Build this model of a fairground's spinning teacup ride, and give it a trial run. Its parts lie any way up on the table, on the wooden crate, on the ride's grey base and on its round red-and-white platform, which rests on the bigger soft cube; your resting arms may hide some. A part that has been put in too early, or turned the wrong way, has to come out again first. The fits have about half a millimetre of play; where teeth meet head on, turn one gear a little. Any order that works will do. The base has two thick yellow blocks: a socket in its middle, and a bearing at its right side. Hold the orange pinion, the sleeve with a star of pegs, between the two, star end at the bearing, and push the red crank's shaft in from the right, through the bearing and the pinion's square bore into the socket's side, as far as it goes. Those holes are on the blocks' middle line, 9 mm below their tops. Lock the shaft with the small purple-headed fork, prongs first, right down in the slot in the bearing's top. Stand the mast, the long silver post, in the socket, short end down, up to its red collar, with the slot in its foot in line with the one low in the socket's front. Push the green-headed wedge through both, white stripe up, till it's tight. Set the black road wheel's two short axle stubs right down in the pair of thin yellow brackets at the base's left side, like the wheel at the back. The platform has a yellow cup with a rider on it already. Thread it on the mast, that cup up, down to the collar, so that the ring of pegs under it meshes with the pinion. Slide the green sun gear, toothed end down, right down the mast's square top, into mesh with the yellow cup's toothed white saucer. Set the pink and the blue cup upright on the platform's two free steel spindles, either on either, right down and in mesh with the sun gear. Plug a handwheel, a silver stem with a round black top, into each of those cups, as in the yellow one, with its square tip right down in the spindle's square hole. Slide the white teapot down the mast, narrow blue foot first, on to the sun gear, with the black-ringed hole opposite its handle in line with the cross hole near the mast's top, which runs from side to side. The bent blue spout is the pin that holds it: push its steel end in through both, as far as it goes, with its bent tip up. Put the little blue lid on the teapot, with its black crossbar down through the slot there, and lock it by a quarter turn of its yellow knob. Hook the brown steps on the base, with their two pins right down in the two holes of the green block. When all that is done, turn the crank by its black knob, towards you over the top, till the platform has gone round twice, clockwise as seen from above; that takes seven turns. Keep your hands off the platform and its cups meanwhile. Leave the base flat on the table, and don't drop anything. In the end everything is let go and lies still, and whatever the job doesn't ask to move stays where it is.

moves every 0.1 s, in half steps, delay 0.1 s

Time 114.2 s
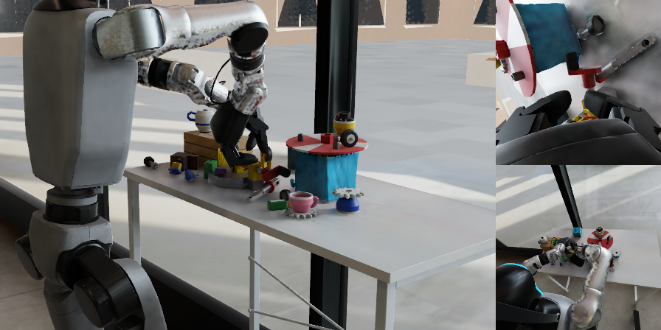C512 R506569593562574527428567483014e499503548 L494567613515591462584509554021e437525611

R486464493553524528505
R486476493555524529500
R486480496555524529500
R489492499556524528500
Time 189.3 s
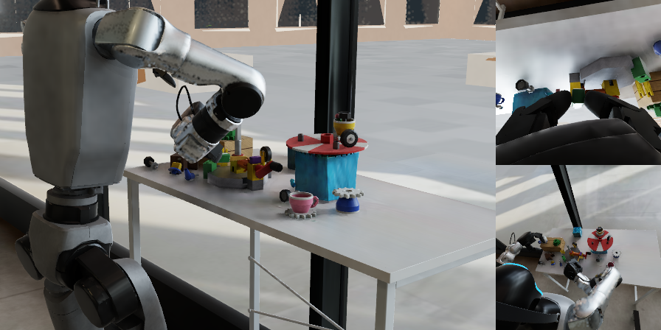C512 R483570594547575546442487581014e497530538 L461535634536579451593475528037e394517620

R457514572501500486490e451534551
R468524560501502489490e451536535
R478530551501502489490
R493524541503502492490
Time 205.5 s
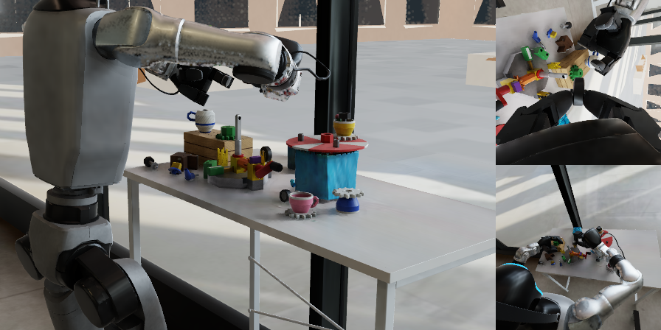C512 R501529599451543575491411545011e504515521 L478530611545485412587528540048e411531618

R449500518526486541493 L510498481479500503500
R457504514523488536493 L505498488490502501500
R467508511519492531493 L502500493
R471508509517494528493 L501498492
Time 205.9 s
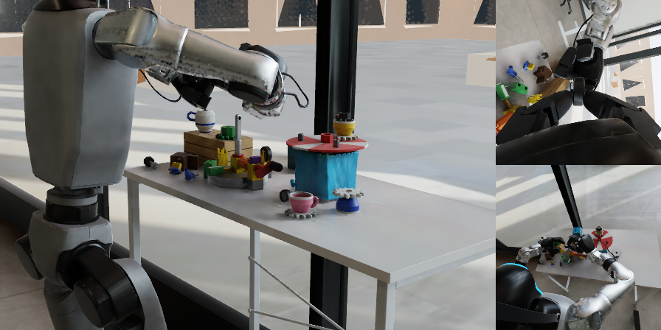C512 R492529602436519575510406533011e503522526 L480530610547476415586533539048e413533616

R484502506512496516493 L501498492
R497496503507500508493 L501496492
R504494499 L501498492
R502494499 L500498494
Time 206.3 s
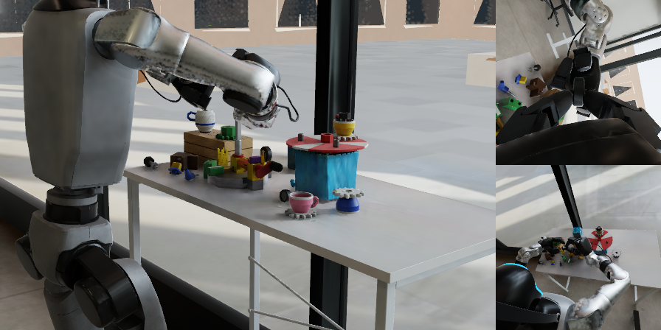C512 R489530603433510574518406529011e501526528 L480530609547475415586533538048e413533616

R502494499 L502500496
R502494499
R502496499
hold
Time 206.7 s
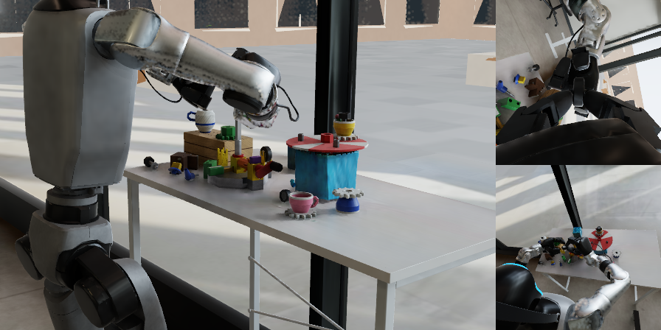C512 R489530603433509574518406528011e501526528 L480530609546475415587533537048e413533616

hold
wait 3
L503498492497500503500
L507494483497502505500
L505494482495502507500
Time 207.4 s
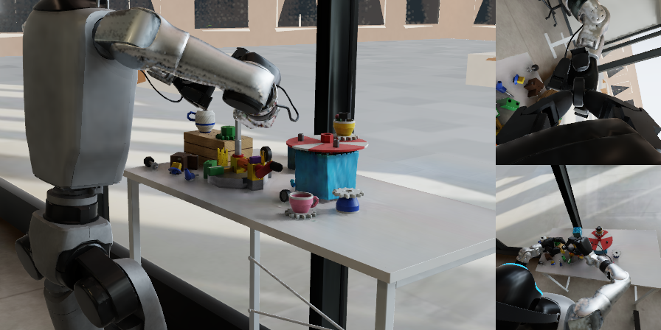C512 R489530603433509574518406528011e501526528 L481530608546475415587534537048e414533616

L505496485497502505500
L505496485
L505494485495500504500
L504494486
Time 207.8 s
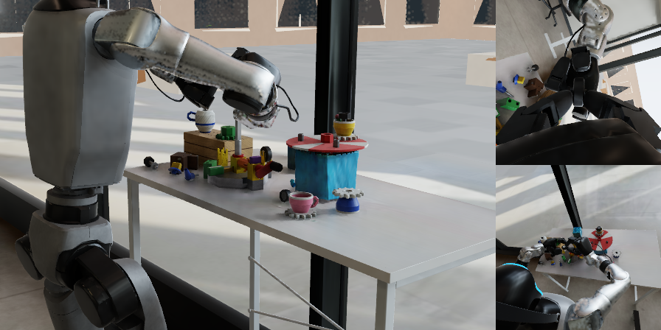C512 R489530603433509574518406528011e501526528 L482529605546474415586537535048e415533616

L504496486497502505500
L505496488
L503498492
L499500496
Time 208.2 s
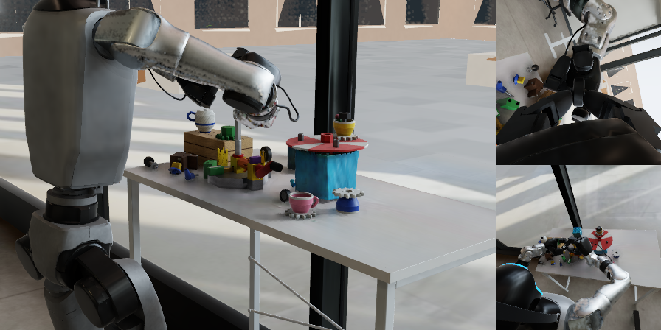C512 R489530603433509574518406528011e501526528 L483528603546474415586539534048e417533616

L499500498498500501460
L499500498498500501460
L499500498498500501460
L498500501500500500471
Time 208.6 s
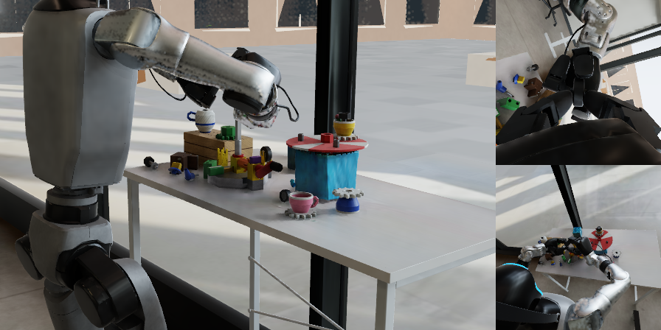C512 R489530603433509574518406528011e501526528 L483528603546474415585539534033e417533615

L498500501500500500471
L498500501500500500471
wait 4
R500500500500500500522
R500500500500500500522
R500500500500500500515
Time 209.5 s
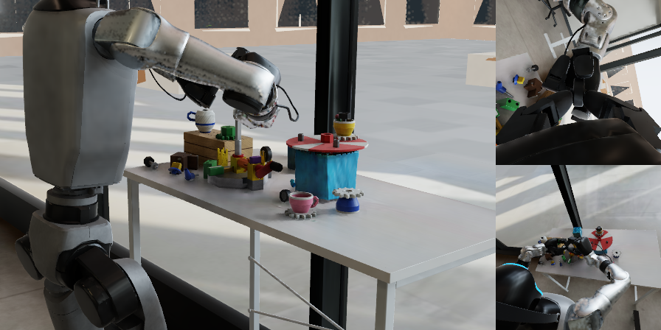C512 R489530602433508574519406527014e501526528 L483528603546474415585539534033e417533615

R500500500500500500510
R500500500500500500508
R500500500500500500506
R500500500500500500505
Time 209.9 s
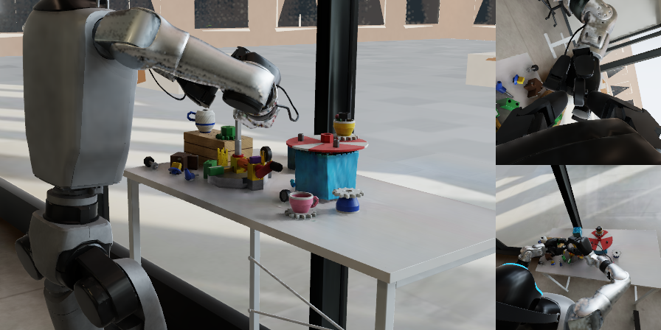C512 R489530602433508574519406527022e501526528 L483528603546474415585539534033e417533616

R500500500500500500505
R500500500500500500505
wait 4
R509498489 L500498503507500502490
R517496480 L501496507515502505490
R529494467497502500500 L500492516528504510490
R537494460493502501500 L500492521535504512490
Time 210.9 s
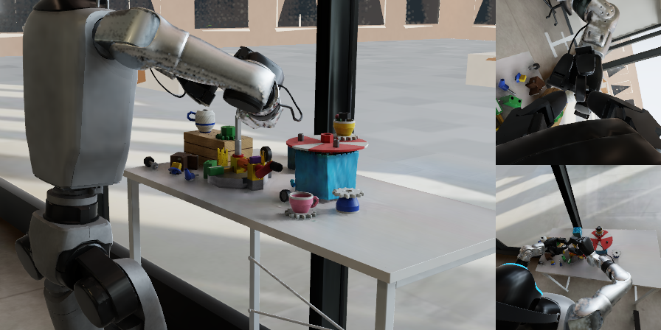C512 R491530600434509574518406528023e502525526 L483527604546479414585539536033e417531617

R544502453474508501500 L499498530547504517490
R546510452457512503500 L499502535555506521490
R553520445440520505500 L500510545568506526490
R558524441432522504500 L499520551575506528490
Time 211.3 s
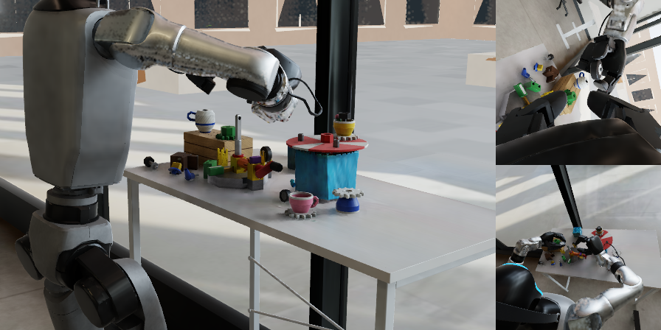C512 R500530592439524576519412543023e503518517 L483525608542509410584534543033e420522621

R561526439430524505500 L499536554579504529490
R561528442430524505500 L499544557580504528490
R556528446436522506500 L499552557580506528490
R554526450440520505500 L499556559582506527490
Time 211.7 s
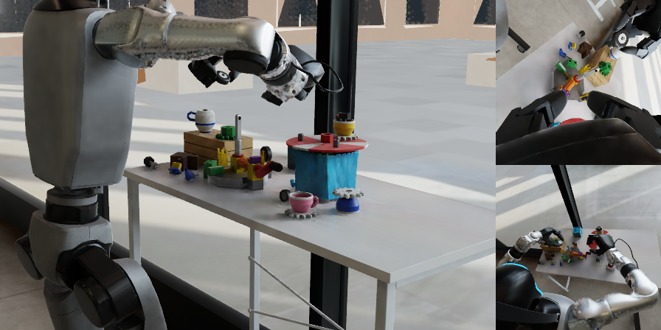C512 R511535582449553567527436571023e501508507 L484530614532555422581526552033e423512622

R550524454447518504500 L499564557578506525490
R547520456452518502500 L501566555575506522490
R533514471470514502500 L502566551570506519490
R520508483486510502500 L505564551568504517490
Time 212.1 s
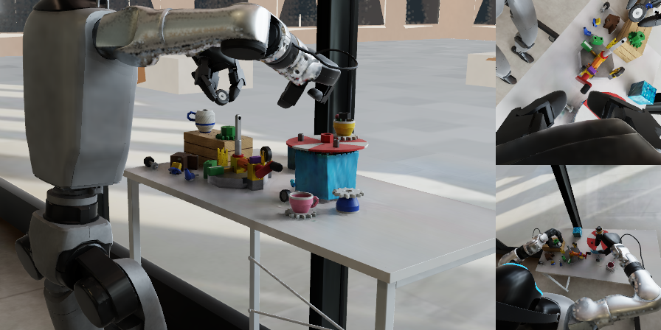C512 R519539574454572551535462585023e500503505 L483544621515589456582514556033e427511621

R510504494 L504560550561502515490
R507500496 L502558548557500514490
R506500498 L500552545549500510490
R506500498 L500548543545500509490
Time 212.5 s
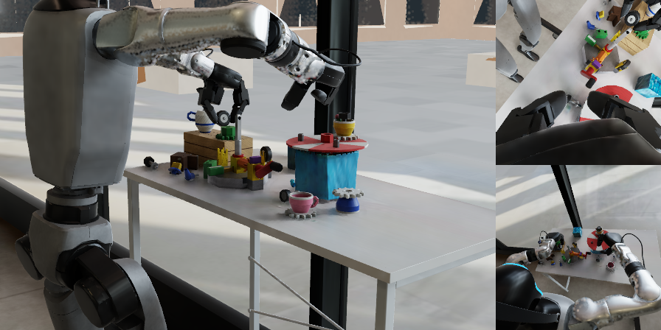C512 R520539574454573551536463586023e500503505 L484555624505598481584506554033e431515619

R506500498 L502540536532500506490
R504500499 L501536528524498503490
L501526523514498501490
L502518517509498498490
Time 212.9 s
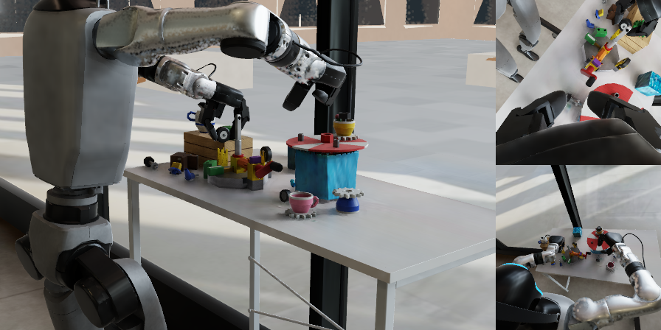C512 R520540573454573551537464585023e500503505 L484565627501600496584502554033e434520616

L505504514507498496490
L505496512506498498490
L505490512506498498490
L505490512506498498490
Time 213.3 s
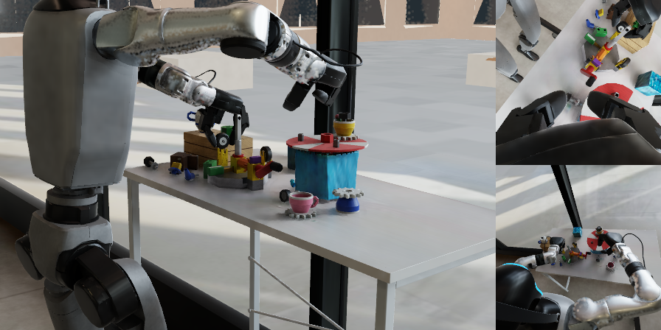C512 R520540573454573551537464585023e500503505 L483567628500600497584501554033e434522615

L505490512
L505490512506498498490
L505490509
L504492505
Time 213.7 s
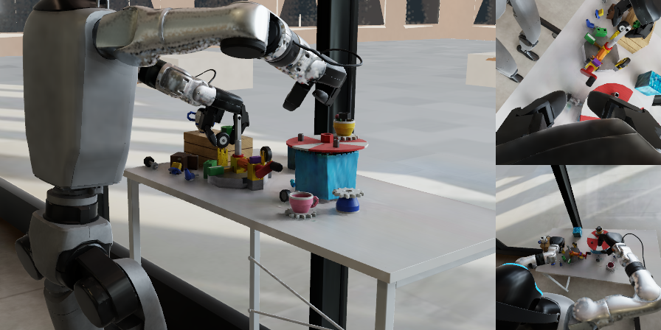C512 R520540573454573551537464585023e500503505 L484567628501600499584500555033e434522615

L503496503
hold
hold
hold
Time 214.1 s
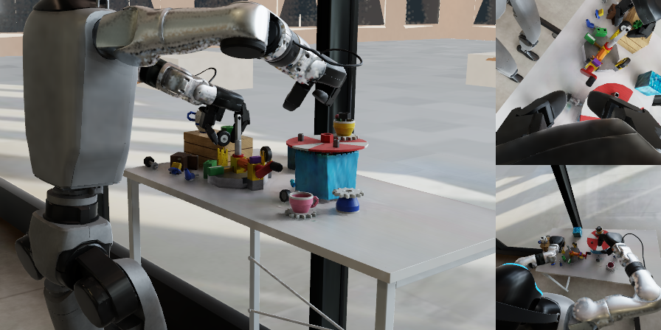C512 R520540573454573551537464585023e500503505 L484566629501600500584499555033e434521615

hold
L499502498499500498490
L497504500496500498490
L497508500
L497512500
L497514500
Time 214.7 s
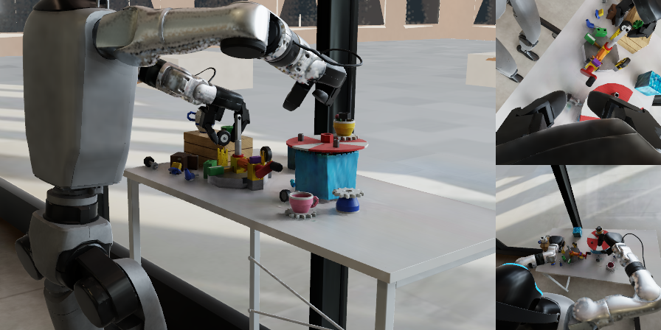C512 R520539573454573551537463585023e500503505 L484567629503600499584498555033e434522615

L497514500
L496516498
L497520497
L497520497
